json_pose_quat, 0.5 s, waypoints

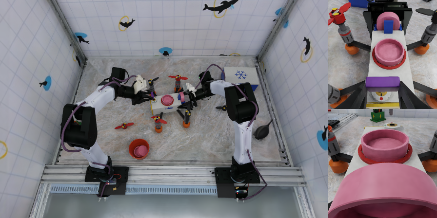R 367 -38 81, -18 94 -28, 98 19 -1, 74. L 352 105 156, 16 -85 -51, -98 -19 1, 33. Camera -172 14 950, 49 2 -87, 1 -100 -2
{"right": {"position": [0.367, -0.038, 0.081], "rotation": [0.464, -0.513, -0.614, -0.379], "gripper": 0.074}, "left": {"position": [0.352, 0.105, 0.156], "rotation": [0.318, 0.672, -0.549, 0.381], "gripper": 0.033}}

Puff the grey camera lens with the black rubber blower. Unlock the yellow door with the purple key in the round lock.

{"right": {"gripper": 0.034}, "left": {"position": [0.355, 0.101, 0.147], "rotation": [0.318, 0.673, -0.548, 0.380], "gripper": 0.000}}
